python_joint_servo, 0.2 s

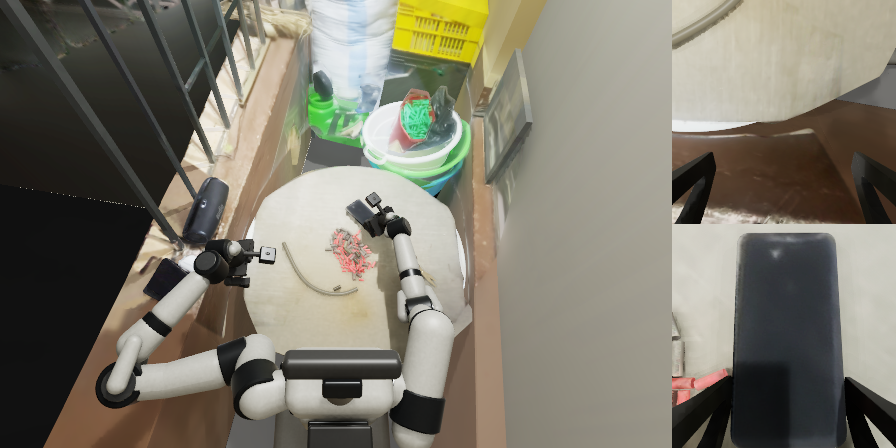R joints -20 5 -7 -72 -21 41 -45, 623 -141 34, 47 38 -80, 62 -78 -1, 69. L joints 37 91 67 -148 21 38 -89, 337 254 222, 0 -17 -99, -100 0 0, 86. Camera -117 27 1242, 52 -2 -86, 0 -100 3
right.servo_j([-0.354, 0.095, -0.124, -1.256, -0.362, 0.714, -0.783])
right.gripper.move(0.069)
left.servo_j([0.645, 1.585, 1.168, -2.585, 0.364, 0.659, -1.546])
left.gripper.move(0.086)

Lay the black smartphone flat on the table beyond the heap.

right.servo_j([-0.385, 0.068, -0.103, -1.159, -0.380, 0.646, -0.788])
right.gripper.move(0.045)
